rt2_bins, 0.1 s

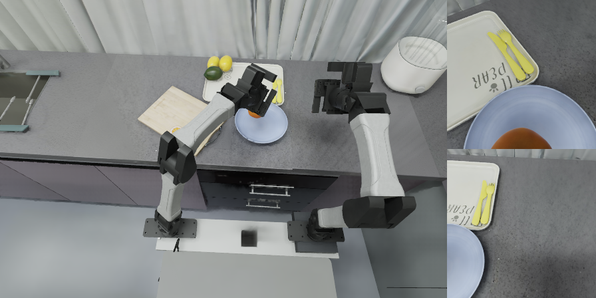R 345 -266 217, 74 1 -68, 1 -100 0, 73. L 417 -50 128, 61 -44 -66, -59 -81 0, 64. Camera -185 45 861, 49 3 -87, 3 -100 -2

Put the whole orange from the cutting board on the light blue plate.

0 128 128 128 128 128 128 2 128 126 119 128 128 127 173
